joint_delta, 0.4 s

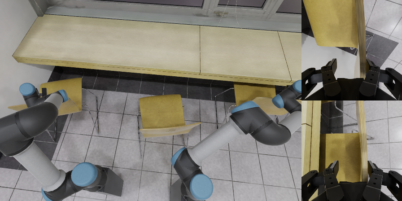R joints -233 -35 56 -137 -88 41, 658 -946 88, 29 -32 -90, -95 1 -31, 56. L joints -147 -64 108 -157 -78 107, 449 809 89, 20 38 -90, -92 -25 -31, 56. Camera -101 -55 1213, 49 5 -87, 10 -99 0

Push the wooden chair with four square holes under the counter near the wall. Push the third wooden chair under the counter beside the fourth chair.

R518549407535489511501 L506552417521496531499
